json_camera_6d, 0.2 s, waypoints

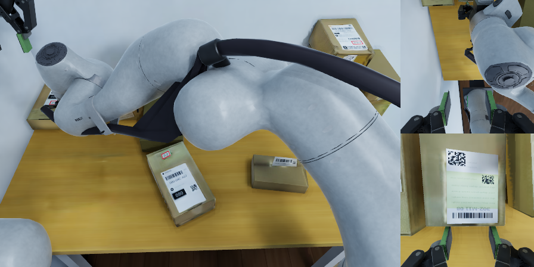R -359 -38 921, -11 39 92, 99 5 10, 58. L -384 -177 574, -1 77 64, 100 -1 3, 55. Camera 716, 1 -65 -76
{"right": {"position": [-0.359, -0.038, 0.921], "rotation": [0.011, -0.920, 0.391, 0.994, 0.053, 0.097], "gripper": 0.058}, "left": {"position": [-0.384, -0.177, 0.574], "rotation": [-0.033, -0.638, 0.770, 0.999, -0.010, 0.035], "gripper": 0.055}}

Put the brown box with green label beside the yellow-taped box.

{"right": {"position": [-0.367, -0.047, 0.938], "rotation": [0.004, -0.905, 0.425, 0.992, 0.056, 0.111], "gripper": 0.058}, "left": {"position": [-0.381, -0.186, 0.565], "rotation": [-0.029, -0.638, 0.770, 1.000, -0.020, 0.022], "gripper": 0.055}}
